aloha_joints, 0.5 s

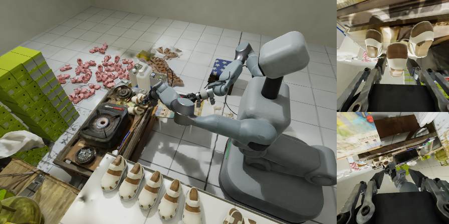R joints 10 23 -78 135 -89 -18 -43, 468 -90 170, 84 40 -36, -28 90 33, 70. L joints -29 -89 89 -54 41 -12 42, 769 -58 86, 69 -7 -72, 9 100 -1, 49. Camera 220 738 1093, 24 -59 -77, -93 -37 0
[-0.499, -1.553, 1.549, -0.944, 0.724, -0.201, 0.729, 0.49, 0.171, 0.403, -1.355, 2.363, -1.554, -0.322, -0.758, 0.69]

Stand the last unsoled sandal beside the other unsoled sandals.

[-0.483, -1.551, 1.551, -0.940, 0.750, -0.189, 0.717, 0.06, 0.171, 0.403, -1.355, 2.363, -1.554, -0.322, -0.758, 0.69]
